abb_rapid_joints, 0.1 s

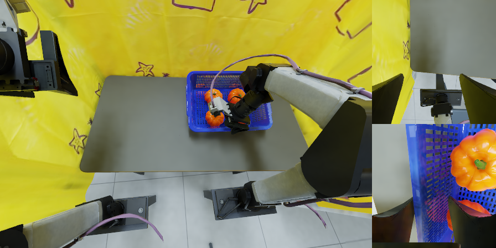R joints -4 99 69 -70 -21 -92, 265 -219 70, -13 36 -92, 99 -3 -15, 51. L joints 10 85 111 -87 4 9, 276 275 317, 50 2 -86, 1 -100 -1, 87. Camera 59 7 564, 42 -8 -90, -9 -100 5
T_ROB_R: MoveAbsJ [-3.6,98.5,69.4,-70.2,-20.8,-92.1], vmax, fine, tool0;
T_ROB_R: g_MoveTo 50.5;
T_ROB_L: MoveAbsJ [10.5,84.7,111.4,-86.7,4.3,9.0], vmax, fine, tool0;
T_ROB_L: g_MoveTo 87.0;

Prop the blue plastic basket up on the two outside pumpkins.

T_ROB_R: MoveAbsJ [-3.6,97.5,68.7,-70.1,-20.8,-92.1], vmax, fine, tool0;
T_ROB_R: g_MoveTo 58.7;
